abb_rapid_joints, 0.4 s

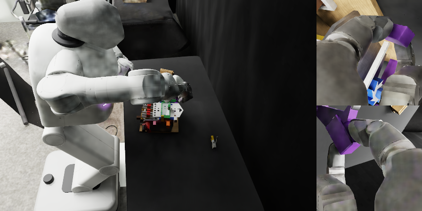R joints 112 -7 -49 80 -22 -16 -19, 478 91 163, -19 51 -84, -95 13 29, 15, tips -42 -83 194, -41 -106 195, -24 -78 97, -5 -82 91, 16 -87 80. L joints 14 -63 31 111 -108 -19 -24, 292 191 60, 9 -41 -91, 97 26 -3, 10, tips -41 85 192, -41 103 192, -25 77 99, -5 79 94, 14 83 85. Camera 259 -829 1058, 8 68 -73, 99 -12 0
T_ROB_R: MoveAbsJ [112.2,-7.0,-49.0,80.4,-21.9,-16.1,-18.5], vmax, fine, tool0;
T_ROB_R: g_MoveTo 15.2;
T_ROB_R: Set_thumb [-42.3,-83.0,194.4];
T_ROB_R: Set_index [-41.4,-105.7,195.3];
T_ROB_R: Set_middle [-24.3,-77.8,96.6];
T_ROB_R: Set_ring [-4.5,-81.7,91.4];
T_ROB_R: Set_little [16.2,-87.3,80.5];
T_ROB_L: MoveAbsJ [14.5,-62.5,30.9,111.2,-108.3,-19.2,-24.2], vmax, fine, tool0;
T_ROB_L: g_MoveTo 9.8;
T_ROB_L: Set_thumb [-40.7,85.2,192.0];
T_ROB_L: Set_index [-41.3,103.0,192.5];
T_ROB_L: Set_middle [-25.3,76.8,99.4];
T_ROB_L: Set_ring [-5.3,79.2,94.0];
T_ROB_L: Set_little [13.7,82.8,84.6];

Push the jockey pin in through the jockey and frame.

T_ROB_R: g_MoveTo 0.0;
T_ROB_R: Set_thumb [-42.3,-82.9,194.4];
T_ROB_R: Set_index [-41.3,-105.6,195.3];
T_ROB_R: Set_little [16.2,-87.4,80.4];
T_ROB_L: MoveAbsJ [18.1,-60.9,31.8,109.5,-105.7,-13.4,-23.2], vmax, fine, tool0;
T_ROB_L: g_MoveTo 0.0;
